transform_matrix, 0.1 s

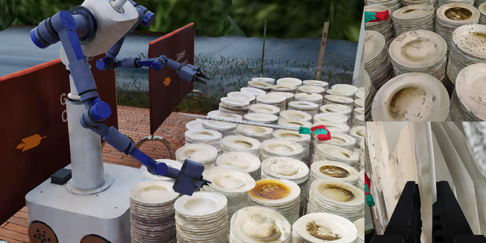R 574 -159 537, 70 58 -43, -33 -27 -90, 4. L 383 433 858, 93 0 -36, 0 -100 -2, 82. Camera 995 -1688 1411, -32 88 -34, 94 34 0
right matrix: 0.636 -0.333 0.696 0.574 -0.771 -0.272 0.576 -0.159 -0.003 -0.903 -0.429 0.537; gripper: 0.004
left matrix: 0.360 -0.004 0.933 0.383 -0.016 -1.000 0.002 0.433 0.933 -0.015 -0.360 0.858; gripper: 0.082

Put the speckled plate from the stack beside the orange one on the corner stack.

right matrix: 0.637 -0.325 0.699 0.572 -0.771 -0.265 0.580 -0.159 -0.003 -0.908 -0.419 0.547; gripper: 0.000
left matrix: 0.360 -0.002 0.933 0.383 -0.014 -1.000 0.004 0.434 0.933 -0.015 -0.360 0.855
